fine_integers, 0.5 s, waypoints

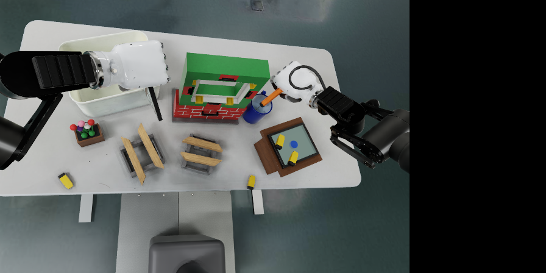R 558 -180 142, 3 8 -100, 72 69 8, 18, tips -63 126 174, -72 166 192, -67 123 143, -86 121 132, -107 126 124. L 471 196 262, 16 -11 -98, 30 -94 15, 9, tips 31 120 190, 33 167 199, 40 128 150, 61 130 141, 82 136 135. Camera 195 170 748, 31 -19 -93, 0 -98 20
55770,-18020,14239,-12344,-28804,-1386,1785,-6273,12558,17359,-7247,16612,19164,-6651,12289,14313,-8639,12119,13244,-10722,12577,12387,47096,19554,26248,29627,4759,2133,942,3102,11987,18994,3349,16733,19891,3978,12835,14981,6053,13015,14079,8150,13555,13464

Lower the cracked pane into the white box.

55744,-18042,14241,-12348,-28813,-1392,0,-6338,12459,17388,-7228,16481,19149,-6651,12289,14313,-8639,12119,13244,-10722,12577,12387,53504,22515,27226,31169,4019,4418,0,3099,11921,19004,3349,16794,19904,3978,12835,14981,6053,13015,14079,8150,13555,13464
